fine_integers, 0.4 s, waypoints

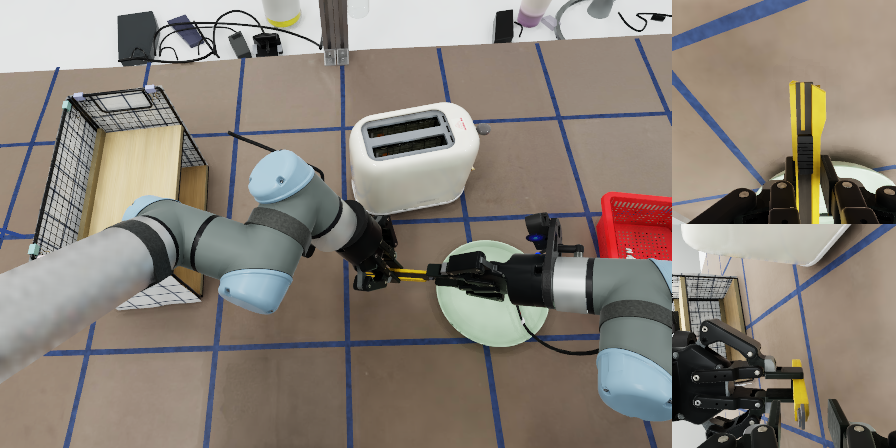R 398 -154 116, 25 83 -49, -14 -47 -87, 36. L 415 -85 85, -16 -48 -87, 95 -31 0, 20. Camera 173 -23 799, 43 4 -90, -2 -100 -6
39766,-15408,11578,-20692,3040,-1792,3586,41535,-8471,8537,22476,16223,-6034,2035

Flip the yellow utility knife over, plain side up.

40221,-12554,10188,-20670,3042,-1775,3589,41550,-8481,8538,22472,16227,-6039,0
